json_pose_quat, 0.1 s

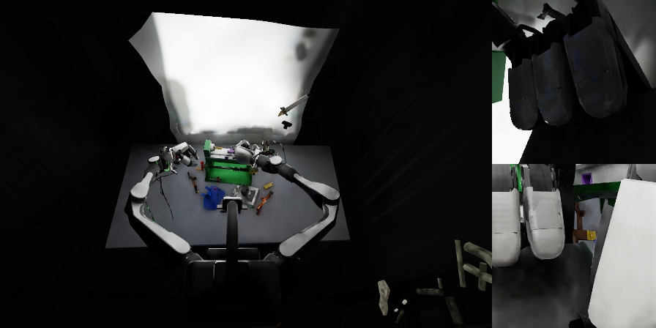R 578 -67 204, 64 -7 -77, -11 -99 -1, 41, tips 39 107 70, 43 40 76, 26 76 4, 40 74 -8, 53 73 -26. L 549 210 105, -10 -98 -18, 97 -5 -24, 27, tips 37 -100 71, 36 -46 72, 20 -73 12, 33 -72 -2, 47 -71 -16. Camera -172 -18 1301, 51 -3 -86, -1 -100 2
{"right": {"position": [0.578, -0.067, 0.204], "rotation": [0.017, 0.938, -0.055, 0.342], "gripper": 0.041, "thumb": [0.039, 0.107, 0.070], "index": [0.043, 0.040, 0.076], "middle": [0.026, 0.076, 0.004], "ring": [0.040, 0.074, -0.008], "little": [0.053, 0.073, -0.026]}, "left": {"position": [0.549, 0.210, 0.105], "rotation": [0.369, 0.504, 0.581, -0.522], "gripper": 0.027, "thumb": [0.037, -0.100, 0.071], "index": [0.036, -0.046, 0.072], "middle": [0.020, -0.073, 0.012], "ring": [0.033, -0.072, -0.002], "little": [0.047, -0.071, -0.016]}}

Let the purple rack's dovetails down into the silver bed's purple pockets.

{"right": {"position": [0.578, -0.072, 0.203], "rotation": [0.019, 0.938, -0.053, 0.342], "gripper": 0.038, "thumb": [0.039, 0.108, 0.070]}, "left": {"position": [0.549, 0.211, 0.105], "rotation": [0.369, 0.503, 0.581, -0.522], "gripper": 0.034, "thumb": [0.037, -0.100, 0.070], "index": [0.036, -0.047, 0.072]}}
